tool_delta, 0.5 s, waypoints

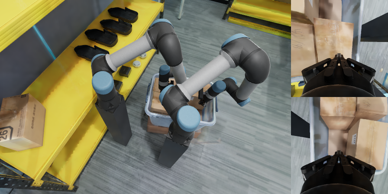R 446 1234 657, -16 98 9, 16 -6 98, 1. L 141 1247 711, 2 96 -28, -16 -27 -95, 1. Camera 1076, 0 87 50, 100 0 0

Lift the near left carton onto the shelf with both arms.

R500498502500500500499 L497491520501500501499
